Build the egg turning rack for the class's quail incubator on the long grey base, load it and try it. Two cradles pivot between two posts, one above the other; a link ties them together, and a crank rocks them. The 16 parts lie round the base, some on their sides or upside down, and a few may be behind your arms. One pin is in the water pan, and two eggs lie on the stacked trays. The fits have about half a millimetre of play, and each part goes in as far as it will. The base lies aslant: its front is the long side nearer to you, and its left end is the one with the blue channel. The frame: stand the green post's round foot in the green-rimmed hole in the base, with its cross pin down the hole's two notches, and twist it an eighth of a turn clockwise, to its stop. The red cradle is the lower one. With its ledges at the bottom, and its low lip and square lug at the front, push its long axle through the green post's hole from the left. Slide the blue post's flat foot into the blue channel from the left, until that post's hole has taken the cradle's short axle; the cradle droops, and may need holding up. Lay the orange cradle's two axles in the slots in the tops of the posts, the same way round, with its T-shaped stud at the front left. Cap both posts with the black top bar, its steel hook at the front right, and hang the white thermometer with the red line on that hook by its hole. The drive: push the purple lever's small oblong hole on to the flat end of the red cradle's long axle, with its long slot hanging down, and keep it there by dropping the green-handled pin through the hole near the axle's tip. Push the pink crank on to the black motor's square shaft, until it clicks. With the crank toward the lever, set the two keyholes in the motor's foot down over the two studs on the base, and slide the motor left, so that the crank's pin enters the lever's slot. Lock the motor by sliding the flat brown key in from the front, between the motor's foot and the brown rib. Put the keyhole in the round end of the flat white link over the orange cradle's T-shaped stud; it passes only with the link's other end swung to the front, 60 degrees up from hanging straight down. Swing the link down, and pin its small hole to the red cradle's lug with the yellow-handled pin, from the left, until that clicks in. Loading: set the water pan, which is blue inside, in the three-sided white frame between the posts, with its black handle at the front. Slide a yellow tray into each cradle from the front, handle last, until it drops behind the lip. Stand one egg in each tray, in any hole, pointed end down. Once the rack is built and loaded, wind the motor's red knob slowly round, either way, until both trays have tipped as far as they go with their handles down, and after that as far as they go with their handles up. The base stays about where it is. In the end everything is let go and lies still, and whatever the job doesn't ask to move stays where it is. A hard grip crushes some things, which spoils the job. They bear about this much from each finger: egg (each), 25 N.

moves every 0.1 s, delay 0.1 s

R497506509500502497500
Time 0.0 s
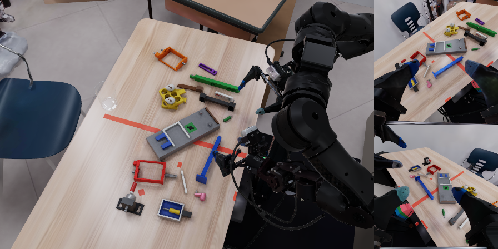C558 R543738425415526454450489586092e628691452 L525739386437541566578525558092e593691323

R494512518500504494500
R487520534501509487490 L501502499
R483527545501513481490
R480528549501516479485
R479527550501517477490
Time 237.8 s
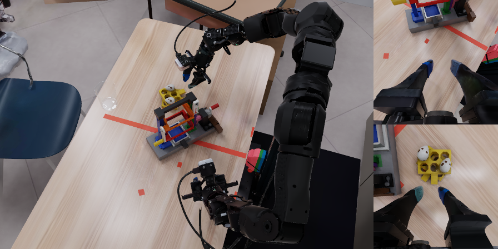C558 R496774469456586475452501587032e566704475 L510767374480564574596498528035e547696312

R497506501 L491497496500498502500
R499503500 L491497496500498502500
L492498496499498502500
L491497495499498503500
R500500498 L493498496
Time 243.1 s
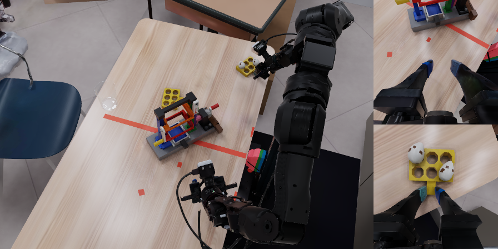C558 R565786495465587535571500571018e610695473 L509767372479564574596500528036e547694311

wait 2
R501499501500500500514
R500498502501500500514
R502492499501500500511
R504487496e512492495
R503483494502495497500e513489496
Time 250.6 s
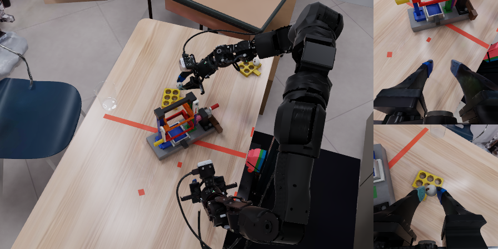C558 R488772464423563488479492597024e575714466 L509767372479564574596500528036e547694311

R488512493495506503500
R496512498
R500508501
R500503501
R498500498
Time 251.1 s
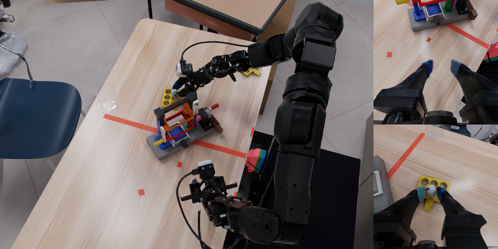C558 R484777462420559490488500599024e570717460 L509767372479564574596500528036e547694311

hold
hold
hold
hold
hold
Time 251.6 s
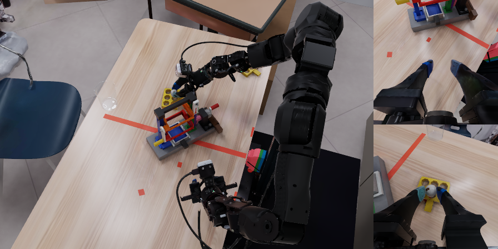C558 R484777462420559490487499599024e569717460 L509767372479564574596500528036e547694311

hold
R500502500
R500504500500500501500
R500505500501501502500
R501506500
R501505499
R501504500500500501500
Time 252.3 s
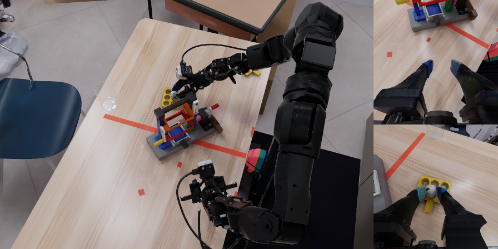C558 R484779461419558491488498599024e568717459 L509767372479564574596500528036e547694311

R500504500
R500505501
R500505500
R500505500
R501505500
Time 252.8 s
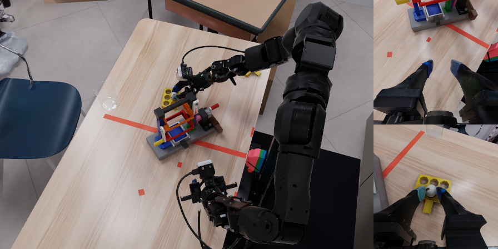C558 R484781462418557492488498599024e566717458 L509767372479564574596500528036e547694311

R500504500
hold
hold
hold
hold
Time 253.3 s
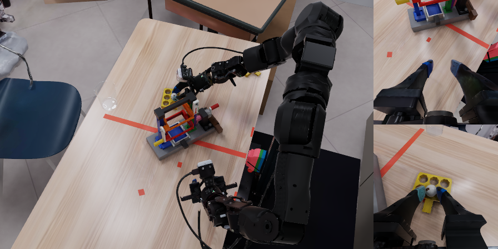C558 R484782462418557492488498599024e565717457 L509767372479564574596500528036e547694311

R500500499500500500514
R500500499500500500512
R500500500500500500507
hold
hold
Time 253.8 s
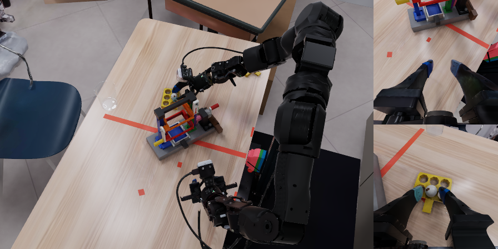C558 R484782462418557491488498599035e565717457 L509767372479564574596500528036e547694311

hold
R504498502
R507496504
R512494505
R515493505
R522487509499504501500
R530483515497507503500
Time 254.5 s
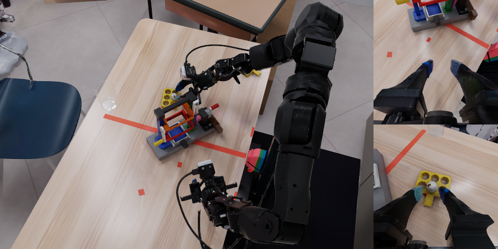C558 R489778462418556491489499599035e576717460 L509767372479564574596500528036e547694311

R545486523494515506500
R556489526491522508500
R564496524492525507500
R564498523493527506500
R564501522495529504500
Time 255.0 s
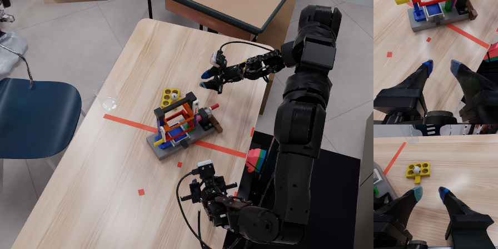C558 R512773474412546515522511597035e597714461 L509767372479564574596500528036e547694311

R564502524498530502500
R563504522500531501500
R564505524503532499500
R565507525505531496500
R565508526507531494500
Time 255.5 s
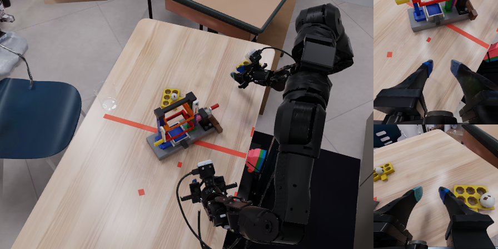C558 R547774488435542563573510568035e613712448 L509767372479564574596500528036e547694311

R556509525508527493500e500506474
R548511523508523493500e493509479
R532510520506516495500
R516509517503509497500
R507505511502505499500
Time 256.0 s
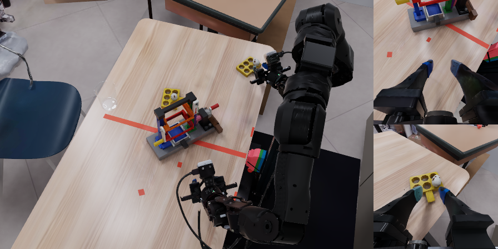C558 R566778498463538585591497541035e612714440 L509767372479564574596500528036e547694311

R503502505
R502500501
R501500501
R502500501
R502500502
hold
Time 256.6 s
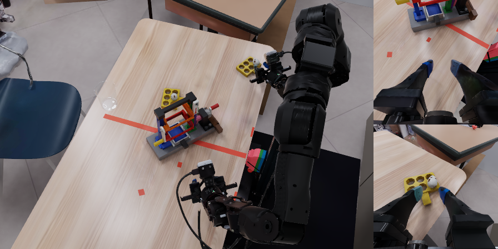C558 R567779500466537586592496538035e610715440 L509767372479564574596500528036e547694311

hold
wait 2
R497503508
R494506515500500501500
R493506517
R495506517
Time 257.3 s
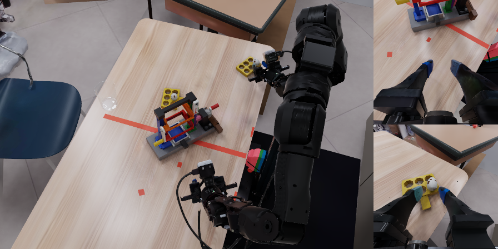C558 R565781503466537586593497538035e608717442 L509767372479564574596500528036e547694311

R497505509500500499495
R499502504500500499495
R500501500500500500493
R500500500500500500493
R500500500500500500493
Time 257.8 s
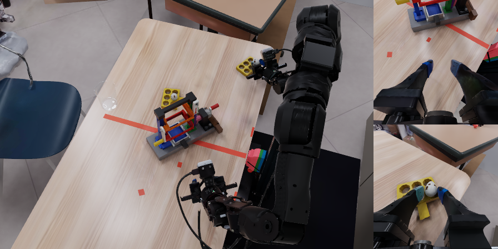C558 R565782506466537587593497537028e605718444 L509767372479564574596500528036e547694311

R500500500500500500493
R500500500500500500493
R500500500500500500495
R500500500500500500495
R500500500500500500506
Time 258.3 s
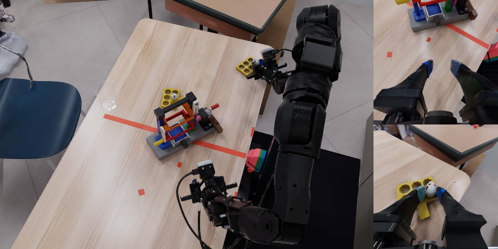C558 R565782506466537587593497537024e606717444 L509767372479564574596500528036e547694311

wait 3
R500494501
R501489501499499499500
R501489502494493489500
R501493502488487479500
R497492501486483476500
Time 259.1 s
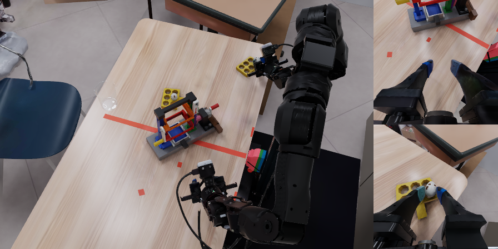C558 R565780507467551580589487545024e610712450 L509767372479564574596500528036e547694311

R495494498484482475500
R496495496484482474500
R496494497484481473500e495473538
R498496497483481472500e487476536
R498496497482482471500
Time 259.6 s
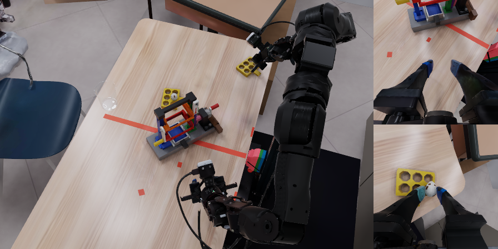C558 R565779506482586548558470576024e611699468 L509767372479564574596500528036e547694311

R495494499483481471500
R496494500483481472500
R498495500483482471500
R496495500483482471500
R492496498484484474500
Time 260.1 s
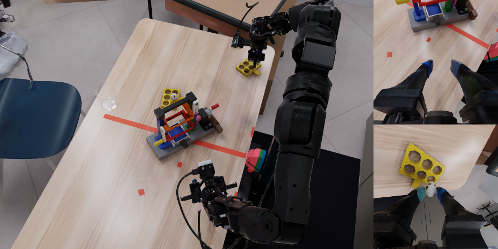C558 R564776504522596516512481598024e596698478 L509767372479564574596500528036e547694311

R492497495484485474500
R490497495488488480500
R488498495491492486500
R495505497496496492500
R498511499
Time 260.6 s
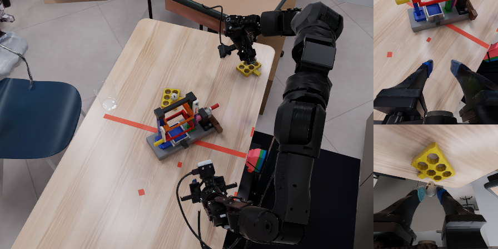C558 R560775501548587504490501600024e578705477 L509767372479564574596500528036e547694311

R503508501e493497502
R501503500e496495504
R501499503
R502498504
R502499502
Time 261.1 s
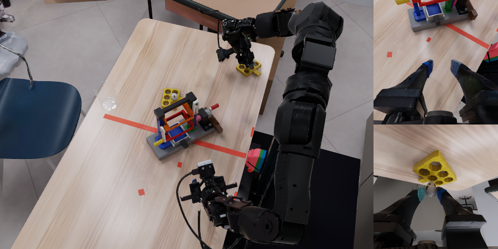C558 R560778500550587504489502599024e574705476 L509767372479564574596500528036e547694311

R502500501
hold
hold
hold
R500502500
R500504500
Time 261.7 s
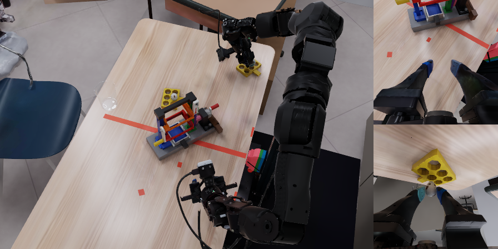C558 R560778500550587504490501599024e574705476 L509767372479564574596500528036e547694311

R501505500
R499506499
R498506499
R498506499e490498500
R498506499e490497500
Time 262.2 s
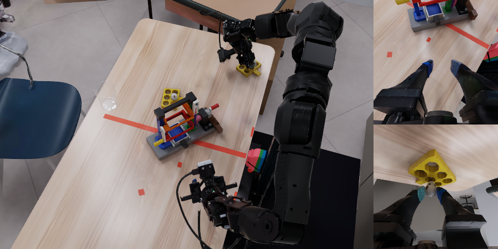C558 R561780501550586504490501600024e573705476 L509767372479564574596500528036e547694311

R499504501
R499504500
R498506498
R498503499
hold
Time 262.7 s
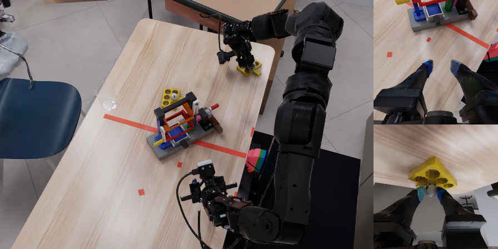C558 R561783501550586504490501600024e570705475 L509767372479564574596500528036e547694311

hold
R498500500
R498500500
hold
hold
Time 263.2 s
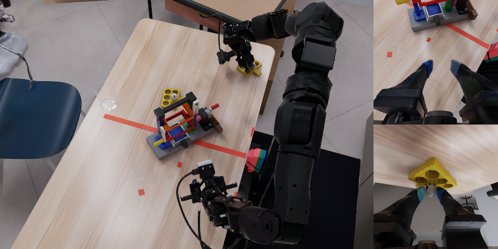C558 R561783501550586504490501600024e570705475 L509767372479564574596500528036e547694311

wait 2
R501500500500500499514
R502499501500500500512
R496491501500500500507
R491484500
R490485499498494506508
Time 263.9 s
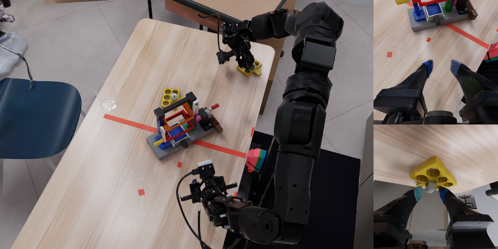C558 R560781501552586505489501599035e571704476 L509767372479564574596500528036e547694311

R489489499496488512508
R495496497493479516520
R494501494490472520517e531476516
R496502493490472520522e526474514
R499502494491473518515
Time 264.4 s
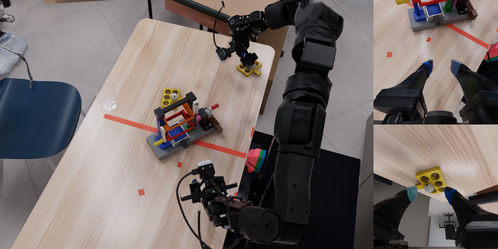C558 R553778500518598506452503588065e583696483 L509767372479564574596500528036e547694311

R501504493492478514516
R503504494494484511510
R503504496496491506505
R505503499499496502500
R503502499
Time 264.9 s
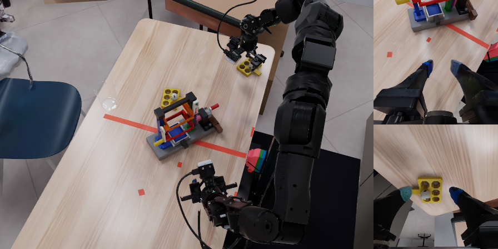C558 R552779498498600499430500572081e589691485 L509767372479564574596500528036e547694311

R505501500
R503500502
R503500501
R502500500
R502500500
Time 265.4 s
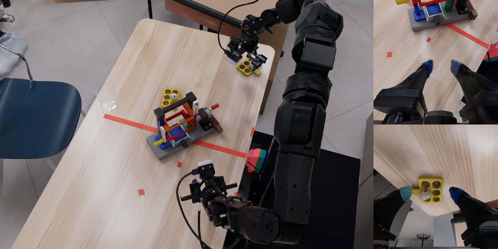C558 R553779498499600500430500572081e589691485 L509767372479564574596500528036e547694311

hold
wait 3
R499509499
R499517498
R500520497
R500519499
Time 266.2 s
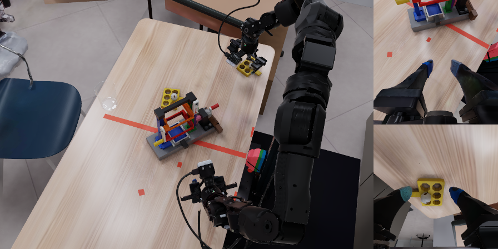C558 R553784497499600500430499571081e588693484 L509767372479564574596500528036e547694311

R500511501500500500460
R499503501500500500460
R499500501500501500460
R499500501500501500460
R499500501500500500460
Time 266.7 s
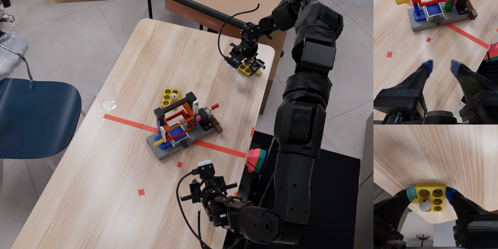C558 R553787497499600499430500571060e586696483 L509767372479564574596500528036e547694311

R499500501500500501460
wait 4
R500495501
R501490501
R500487488499500499490
R499487475498501498490
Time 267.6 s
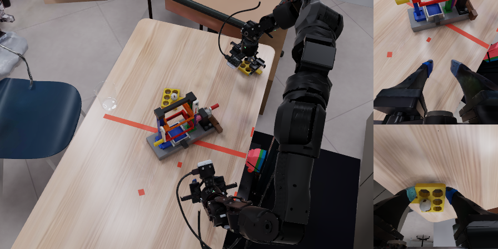C558 R553785497499600500431500572060e587694483 L509767372479564574596500528036e547694311

R490488455498502500490
R484488446500503501490
R481490437500504501490
R481491435501506500490
R481490430498506500490
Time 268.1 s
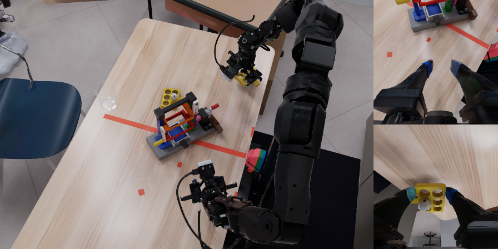C558 R548779476500600503438498578060e588695483 L509767372479564574596500528036e547694311

R481488432498506500490
R482487434498505500490
R482487433497504501490
R482488436498503501490
R482490436498503501490
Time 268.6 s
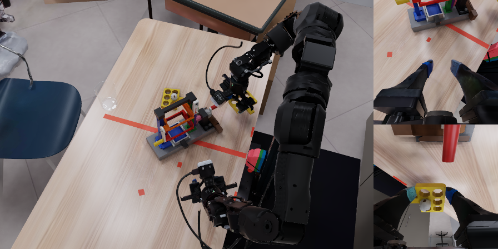C558 R539774443502600501448500585060e580708473 L509767372479564574596500528036e547694311

R479494437499506501490
R478498439500508500490e462518458
R476508450502511499490e465512457
R473516460503514499490
R480522473502513499490
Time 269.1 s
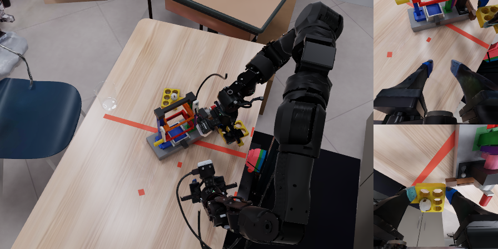C558 R528775413501600501462500593060e564718453 L509767372479564574596500528036e547694311

R486523480499511500490
R492521490499507500490
R499520496499504500490
R502515497
R504512498
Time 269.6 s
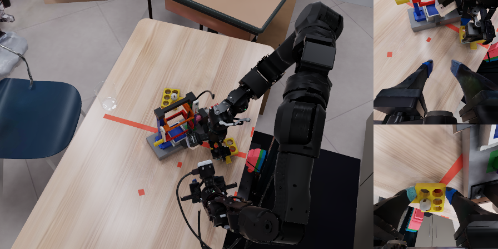C558 R521785406499600501475499597060e560720441 L509767372479564574596500528036e547694311

R502506498
R502502498
R502500498
R502500497
R502500497
R501500497
R501500498
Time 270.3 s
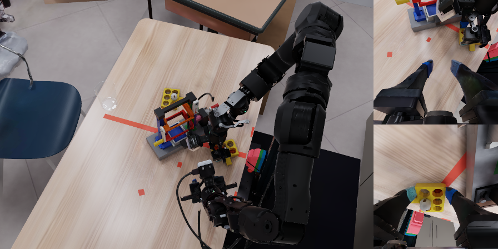C558 R522787406499600501475499597060e560720440 L509767372479564574596500528036e547694311

hold
hold
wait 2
R500500501500500500514
R500500502501500500514
R500490503501500500511
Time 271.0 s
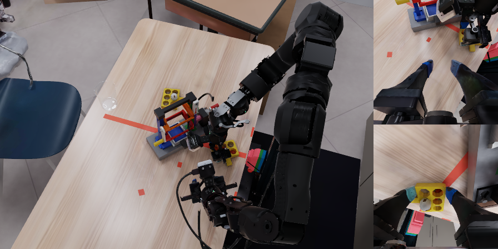C558 R522787405500600500475500597066e561720441 L509767372479564574596500528036e547694311

R499481503
R498475503500499502500
R497473506500498503500
R500459514498493505500
R501445521497489507500
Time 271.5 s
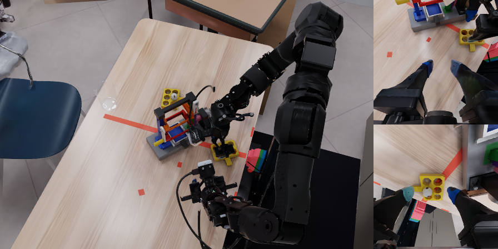C558 R524776406500600498473502596072e561719446 L509767372479564574596500528036e547695311

R493443531495488515495 L509505507
R486447537493488521495 L518510514499501499500
R481462550494496521490 L536518529
R476474555495503521492e532472545 L546524538
R476497559497512514489e527479530 L550525540
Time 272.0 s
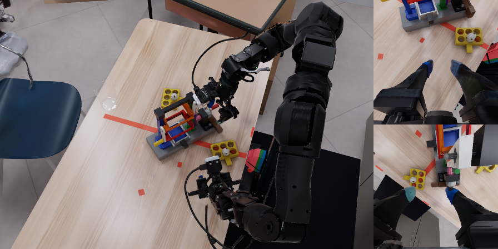C558 R516752428469594486460501592061e570711468 L519773381478565573596501528036e550700314

R477514559499518507492 L544523536
R477533552500523500490 L532518525501500499505
R479544547501524494493 L524513516501500500505
R477546541500523494489 L511508507
R474543543500522497491 L505503503
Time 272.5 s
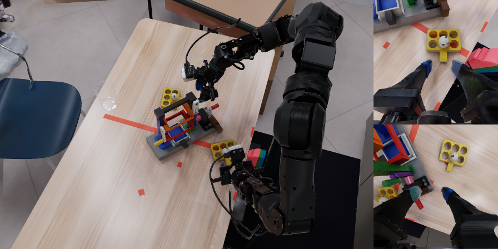C558 R504768452465594497495501600045e573709471 L534781393479564574596500527040e557709320

R475530534501515500493
R480519523502509502500
R483514509501503502500
R487516502
R492510501
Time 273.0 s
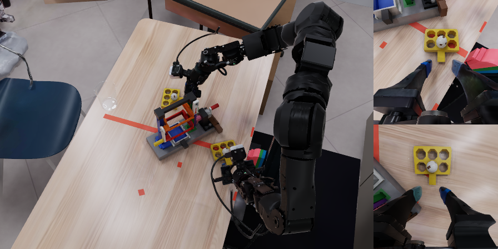C558 R495779460463593502510502600038e565712465 L534781393479564574596500527040e557709321

R497502502
R498499503
R498498503
R498498503
R498498503
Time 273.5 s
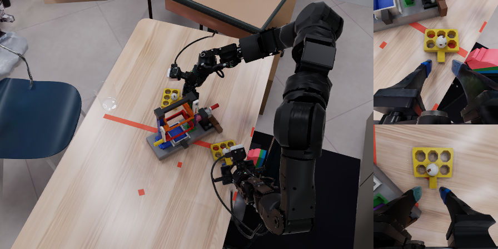C558 R494780460464593502510502599038e563713464 L534781393479564574596500527040e557710321

R499499502
hold
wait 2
L499505506501501500500
L497510512
L494511514
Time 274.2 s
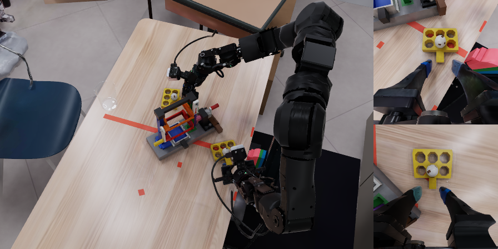C558 R494780460463593503510501600038e563712464 L534783394479564574596500527040e557711322

L494510513
L497506508500500500460
L499502503500500500460
L499500500500500500476
L499500500500500500484
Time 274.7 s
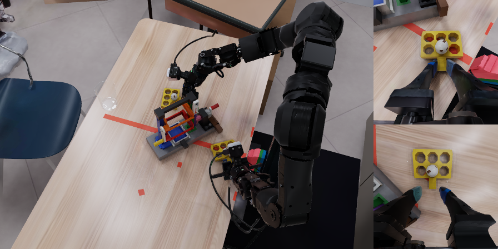C558 R494780460463593503510501600038e563712464 L533786399479563575596500527018e557714327

L498500500500500500484
L499500500500500500484
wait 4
L499495500
L500490499
L491480500501497500490
L482473499501494500490
L467468496502489502490
